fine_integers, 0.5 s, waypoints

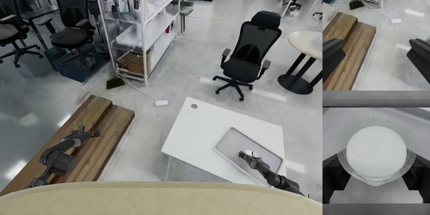R 559 -588 58, 67 -22 -71, -31 -95 0, 53. L 610 390 251, 76 -3 -65, -1 -100 3, 78. Base. Camera 116 0 1014, 66 -2 -75, 0 -100 2
55944,-58798,5838,27665,-4369,11403,5272,60958,39044,25062,28252,74,12991,7760,0,0,0

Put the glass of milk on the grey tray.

56131,-58937,5201,27625,-4396,11470,1117,60959,39043,25062,28251,74,12991,7760,1,0,0
